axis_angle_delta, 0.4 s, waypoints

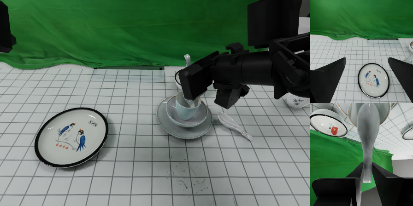R 440 -67 177, 67 54 -51, -63 77 0, 13. L 356 303 287, 77 1 -64, 1 -100 1, 84. Camera 96 35 426, 68 -4 -74, -2 -100 3

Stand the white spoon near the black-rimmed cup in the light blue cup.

right position: 0.0 0.0 -1.6; rotation: -0.50 0.48 0.72 0.3; gripper: 0.0
left position: 0.0 0.0 0.0
